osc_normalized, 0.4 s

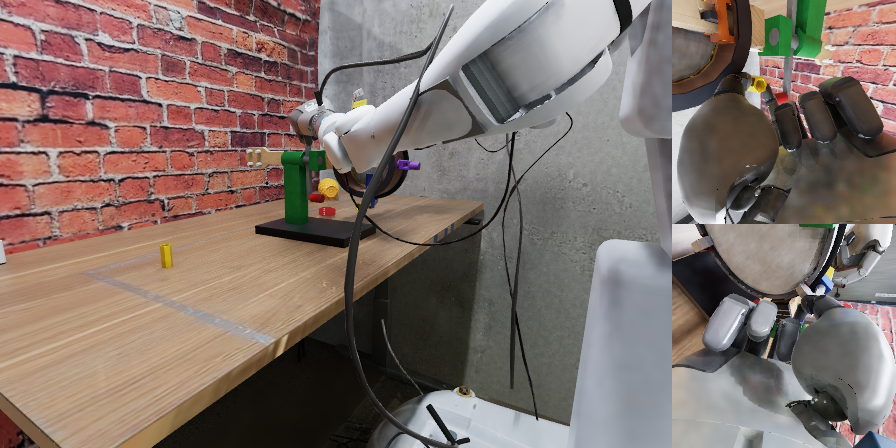R 529 -40 248, -20 96 -21, -65 4 76, 0, tips -53 -161 220, -56 -165 222, -30 -140 134, -6 -137 139, 10 -146 127. L 525 53 251, 31 -78 -54, 89 6 44, 16, tips -56 157 216, -55 183 217, -28 153 120, -7 157 116, 12 161 110. Camera 28 820 242, 52 -83 -22, -85 -53 0

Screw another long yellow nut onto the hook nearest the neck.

[0.000, 0.000, 0.000, 0.000, 0.000, 0.000, 1.00, 0.000, 0.000, 0.000, 0.000, 0.000, 0.000, 0.000, 0.000, 0.000, 0.000, 0.000, 0.000, 0.000, 0.000, 0.000, -0.001, -0.002, 0.002, -0.006, -0.339, 0.034, 1.00, 0.000, 0.000, 0.000, 0.000, 0.000, 0.000, 0.000, 0.000, 0.000, 0.000, 0.000, 0.000, 0.000, 0.000, 0.000]
